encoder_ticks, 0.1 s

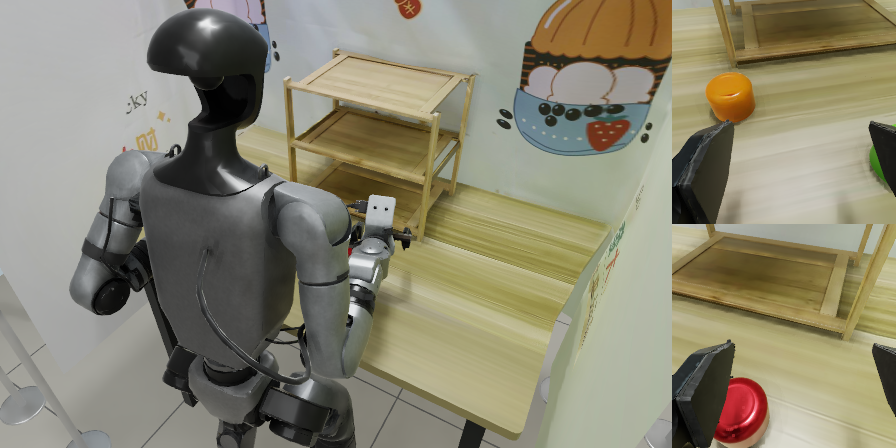R joints 10 -13 5 -36 13 33 3, 285 -133 99, 92 22 -33, 24 -97 1, 80. L joints 32 12 -7 -44 -2 21 -7, 220 118 84, 92 -23 -33, -24 -97 0, 80. Camera -425 -390 709, 70 36 -62, 45 -89 0
2159,1900,2102,1638,2192,2420,2084,80,2407,2189,1968,1545,2025,2286,1970,80

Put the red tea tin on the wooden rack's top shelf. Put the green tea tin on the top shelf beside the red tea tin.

2199,1867,2120,1674,2190,2341,2147,80,2409,2221,1915,1570,2052,2253,1938,80
